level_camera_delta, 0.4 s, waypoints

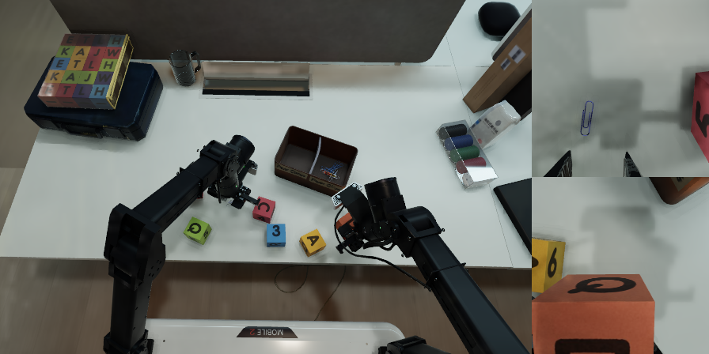R 208 776 227, -18 95 27, 82 0 57, 44. L -99 851 327, 0 100 -1, 89 0 -46, 29. Camera 895, 0 91 42, 100 0 0

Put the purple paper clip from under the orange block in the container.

R543504484499497499495 L501502499499500501499
